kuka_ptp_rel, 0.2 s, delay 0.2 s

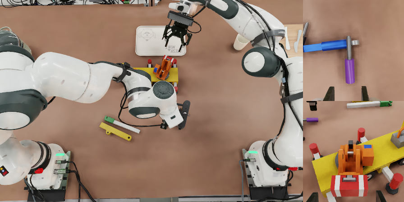R joints 12 72 36 -36 5 78 -122, 538 -97 143, -65 32 -69, 43 90 1, 74. L joints -48 27 -25 -119 15 148 24, 168 -60 74, -4 -10 -99, -96 29 1, 38. Camera -86 10 1033, 35 1 -94, -1 -100 -1

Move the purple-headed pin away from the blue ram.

R: PTP_REL {A1 -0.02, A2 -0.08, A3 -0.08, A4 -0.14, A5 0.05, A6 0.06, A7 -0.04}
R: GRIP(74.3)
L: PTP_REL {A1 -1.69, A2 2.97, A3 1.48, A4 1.64, A5 1.93, A6 1.38, A7 -2.21}
L: GRIP(37.7)
